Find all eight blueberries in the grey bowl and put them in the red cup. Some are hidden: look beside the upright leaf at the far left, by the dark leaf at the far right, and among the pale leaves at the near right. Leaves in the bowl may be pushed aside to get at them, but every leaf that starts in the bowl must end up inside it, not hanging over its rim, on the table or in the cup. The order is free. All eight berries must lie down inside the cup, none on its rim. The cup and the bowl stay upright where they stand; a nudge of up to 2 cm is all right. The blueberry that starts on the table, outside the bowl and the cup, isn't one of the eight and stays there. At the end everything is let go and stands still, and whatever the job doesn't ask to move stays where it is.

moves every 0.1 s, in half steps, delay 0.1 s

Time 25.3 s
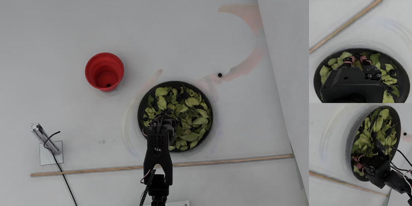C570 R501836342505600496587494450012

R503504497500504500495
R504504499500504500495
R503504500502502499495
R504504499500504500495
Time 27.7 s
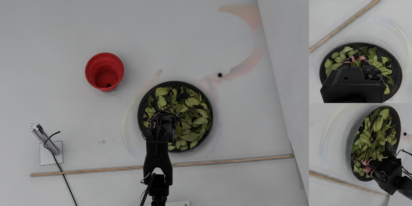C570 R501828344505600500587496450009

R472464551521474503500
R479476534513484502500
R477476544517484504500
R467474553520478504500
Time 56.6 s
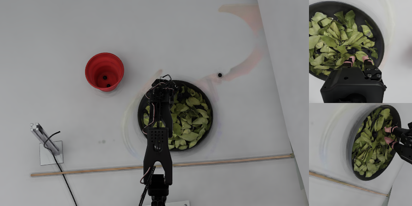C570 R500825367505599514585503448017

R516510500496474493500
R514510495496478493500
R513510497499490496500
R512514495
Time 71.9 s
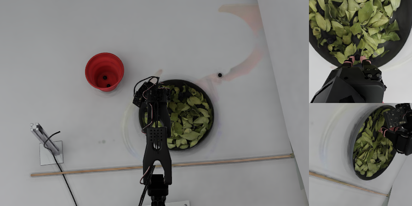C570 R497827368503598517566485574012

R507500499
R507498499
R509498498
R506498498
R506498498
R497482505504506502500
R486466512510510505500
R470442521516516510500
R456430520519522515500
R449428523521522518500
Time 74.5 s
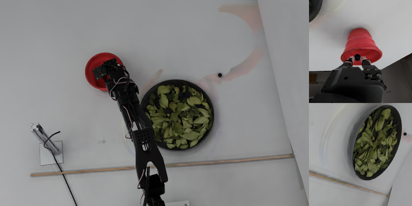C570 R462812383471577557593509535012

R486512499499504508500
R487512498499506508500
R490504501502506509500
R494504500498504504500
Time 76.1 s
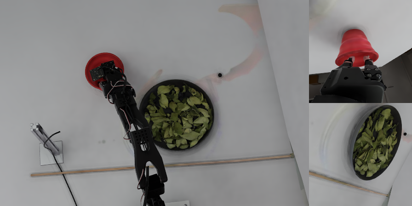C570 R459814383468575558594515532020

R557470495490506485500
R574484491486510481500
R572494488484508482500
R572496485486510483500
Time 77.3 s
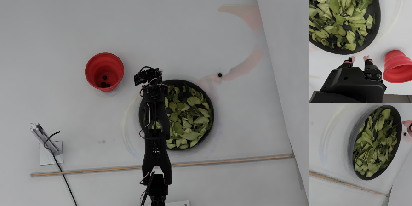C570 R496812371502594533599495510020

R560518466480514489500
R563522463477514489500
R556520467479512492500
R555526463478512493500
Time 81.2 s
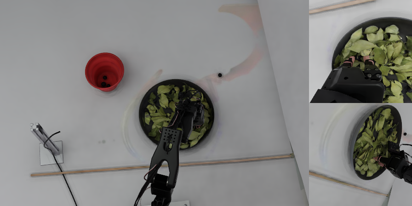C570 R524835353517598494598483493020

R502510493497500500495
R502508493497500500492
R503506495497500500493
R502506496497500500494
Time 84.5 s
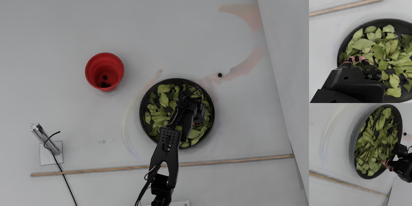C570 R525828354518598495598482491010

R458466534520488501500
R445464537522486504500
R448466535522488504500
R445470535521486506500
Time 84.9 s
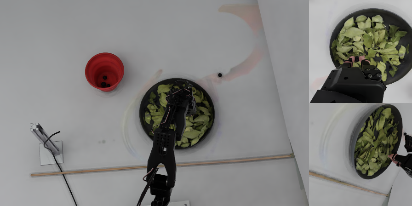C570 R516822360516598509599484497010

R442472534521486508500
R444474533521486508500
R442476534521486508500
R438480533518486511500
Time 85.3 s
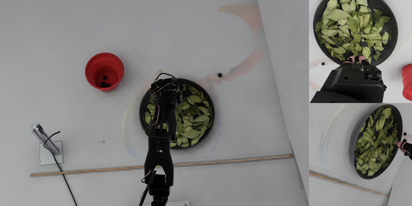C570 R505817366509597524599489505010

R439478537519486510500
R438478538520486511500
R434482534519486513500
R431488531515486514500
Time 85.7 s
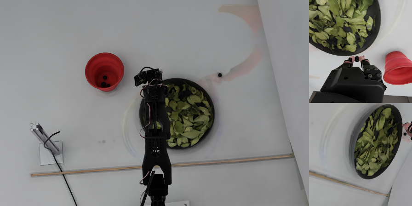C570 R493813373499593536599496513010

R429490528515486514500
R427492526516488515500
R428494523516488515500
R431498521516488515500
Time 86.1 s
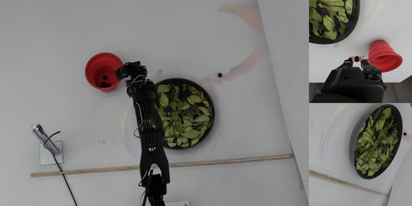C570 R479810379486588546597504522010

R437502516513492515500
R447506509511494512500
R457506508511494509500
R474502507508496506500
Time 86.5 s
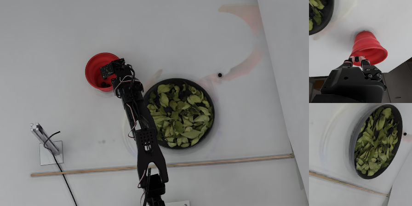C570 R467811382475581553595511528010

R481508503504498505500
R481510503505500506500
R482512500504500505500
R486510502504498505500
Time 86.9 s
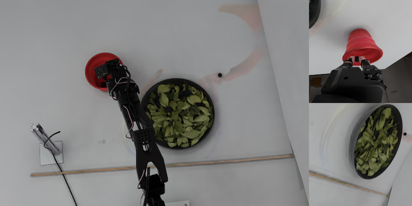C570 R463812383471578556594513530010

R486510502
R486510502504500505500
R486508502504500505500
R490510498
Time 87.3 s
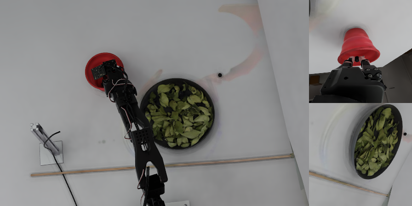C570 R460813383469575558594515531010

R494506500
hold
hold
hold
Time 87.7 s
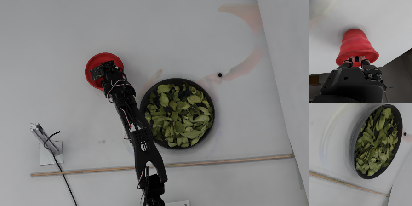C570 R459814383468575558594516531010

hold
R499500498501500502514
R499500498500500500511
R500500500500500500507
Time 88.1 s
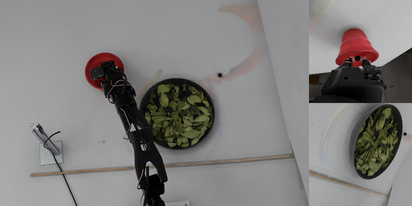C570 R459814383468574558594516531016

hold
hold
hold
R509492498498496494500
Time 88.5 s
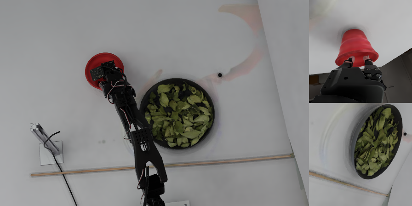C570 R459814383468575558594516531020

R517490495495494488500
R530484492493488480494
R538482486491480471494
R549480481488480471500
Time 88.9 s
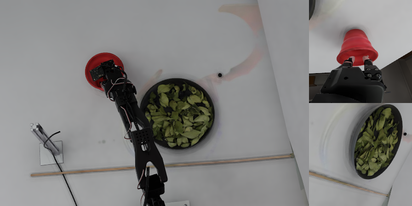C570 R461812381470579553592509538017

R554476480488480471500
R560474474486482472500
R566476469485482471500
R547486480490490482500
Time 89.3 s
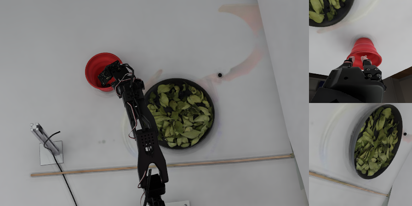C570 R471807376480589541585496552015

R538510483488490484500
R546532473480480477500
R550550472477480477500
R543556476481482482500
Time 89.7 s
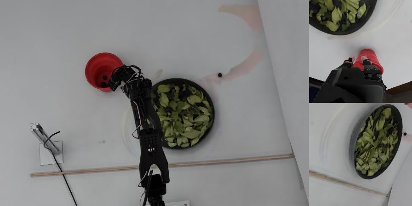C570 R479809373488594533578489562015

R533552477483486486500
R525542480485490489500
R521536487491490492500
R519536489491492492500
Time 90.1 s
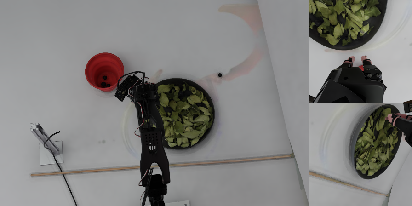C570 R484818368493598520570490571015

R518528490492494494500
R515520492493494495500
R511514501
R511516501500500497500
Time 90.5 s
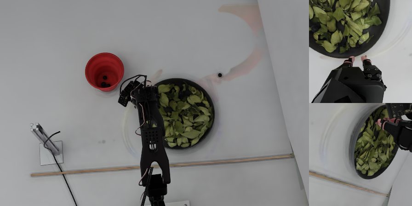C570 R486823367495599516567492574015

R510518496
R511518498
R510520496
R509514498
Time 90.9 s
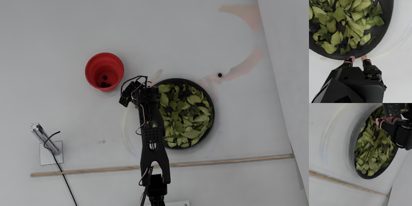C570 R487826367495599516567491574015

R509506498
R506502500
R507502499
R507502499
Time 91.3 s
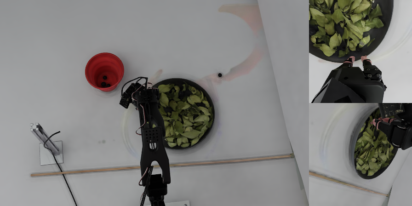C570 R487827366496599515567492574015

R508502501
R508502501
R507502499
R507500502
R508502501
R506500500
R506502500
R507502499
R507502499
R509506498502484496500
R510510499502470493500
R511514498499466493500
R510516496498464491500
R510514499499472493500
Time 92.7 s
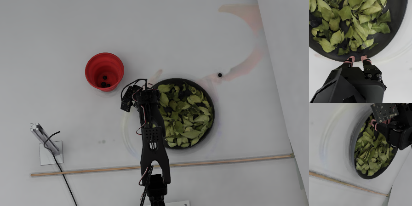C570 R488829367496599516549488586015

R510516496498478494500
R509516498499478496500
R510516496498478494500
R510520496499486496500
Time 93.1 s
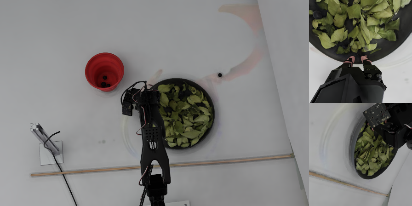C570 R488831367496599516533486593015

R507524496499494498500
R509522498
R507518499
R507510499502498499495
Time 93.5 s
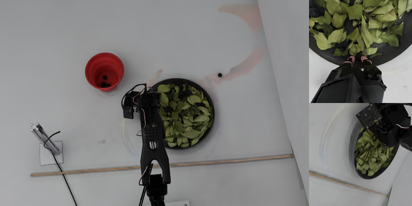C570 R488835366496599515529486595015

R506506498499498498495
R506500500499498498494
R507500499499498498495
R506502498499498498495
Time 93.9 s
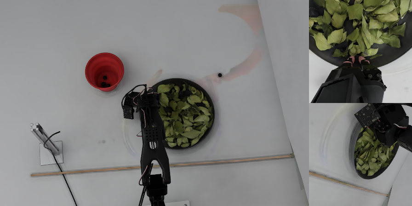C570 R488836367496599516528486595008

R507502499499498498495
R507502499499500498495
R507502496499500498495
R508492493499498498506
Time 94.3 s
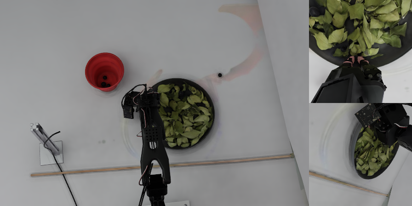C570 R488836367496599517528485595006

R508482493
R509476498
R507472502
R506478500501516502500
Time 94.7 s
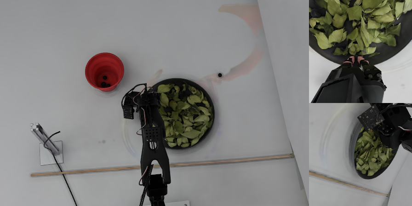C570 R489833366496599515528486595006

R506482500500532503500
R504486502500536506500
R506486500498536504500
R506486498497536505500
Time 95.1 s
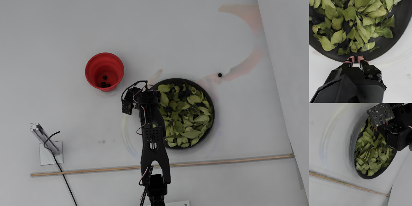C570 R488829366496598517547487587006

R506486498497536505500
R506492498497522503500
R506498498497506500500
R506502495
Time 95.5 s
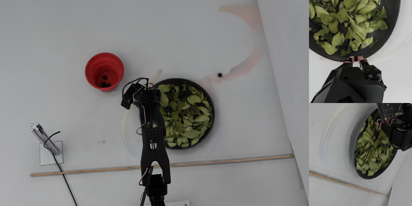C570 R488827367496598518563489577006

R507502496
R506500498
R506500495
R506500498
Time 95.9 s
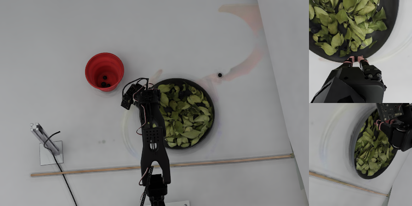C570 R488827366496599516563490577006

R504500499
R506498500
R506500498
R507500499
R507500499
R506500498
R504500499
R504500499
R497484505504506502500
R489468512510512505500
R477444520516516510500
R467434520517520514500
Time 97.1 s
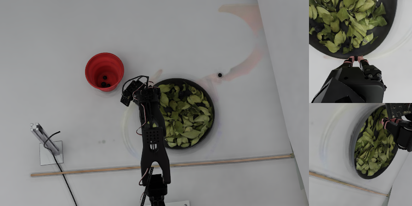C570 R487823368495598521568488572006

R464434523519520515500
R462444520519518518500
R455462521516516521500
R449476526517516522500
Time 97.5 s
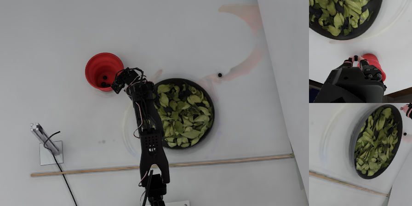C570 R480811373488593534580489559006

R445494532517516525500
R447512528513514524500
R469514514506508513500
R475514511506510513500
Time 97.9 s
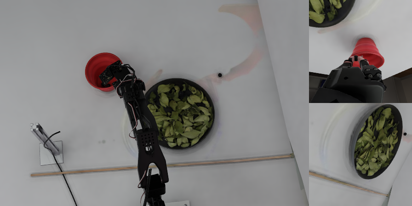C570 R470810378478586545587497548006

R472514517509514519500
R477512510505508514500
R480512507503508513500
R481510509505510514500
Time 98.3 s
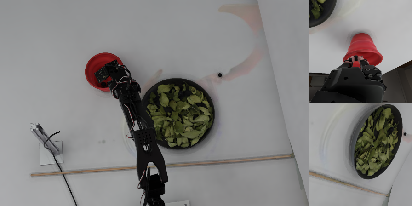C570 R465812381474582552591504540006

R482508507505508512500
R487508506504506510500
R486506505504506510500
R486508502504506510500
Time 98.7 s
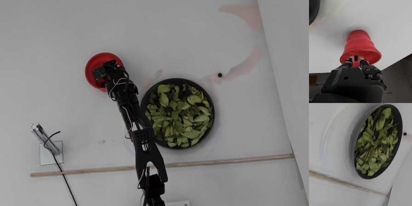C570 R462813383471578556593511534006

R486506502504504510500
R487508501501504507500
R493510495
R496504498
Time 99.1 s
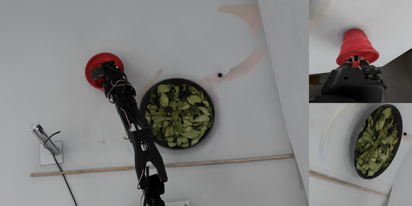C570 R460814383468575558594516531006

hold
hold
hold
hold
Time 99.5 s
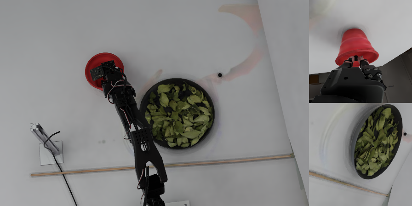C570 R459814383468574559594516531006

R503500500500500500514
R502502499499500498512
R499502498499500498508
hold
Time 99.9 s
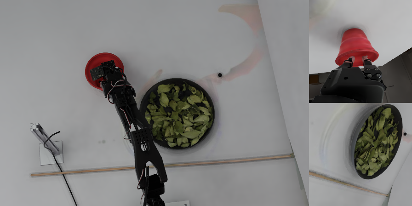C570 R459814383468574559594516531017

R500504497
hold
R514496501496508501500
R528488502493516504500
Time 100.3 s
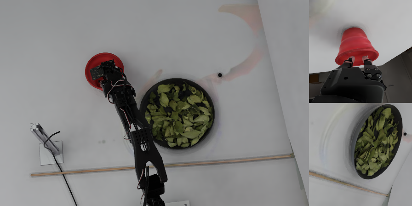C570 R459814384468574559594517531017

R546482505491524505500
R563482506491532505500
R571488505493534504500
R569494500490534504500
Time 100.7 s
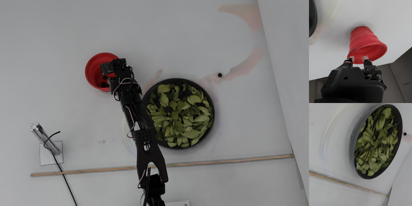C570 R467811384475577559597523512017

R575504501493534501500
R577512499493534501500
R579524500494534500500
R574530499499530498500
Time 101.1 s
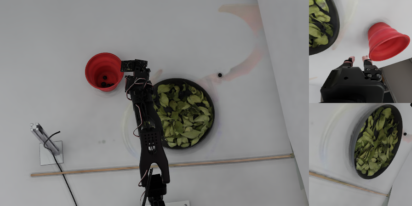C570 R481813384487580559596525487017

R557526495497522497500
R557530493494524500500
R567534492494530502500
R554526492494522500500
